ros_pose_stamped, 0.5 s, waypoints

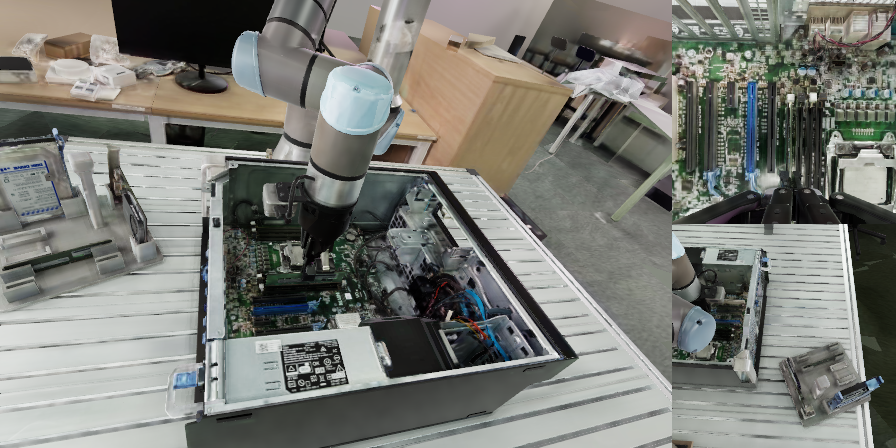R 414 -73 72, 0 0 -100, -100 2 0, 1. Camera 769 -226 506, -69 34 -63, 25 94 23
pose: {position: {x: 0.4136, y: -0.0732, z: 0.0718}, orientation: {x: 0.701, y: -0.713, z: 0.001, w: 0.001}}
gripper: {position: 0.0014}

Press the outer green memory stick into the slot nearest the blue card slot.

pose: {position: {x: 0.4136, y: -0.0733, z: 0.0678}, orientation: {x: 0.701, y: -0.713, z: 0.001, w: 0.001}}
gripper: {position: 0.0000}
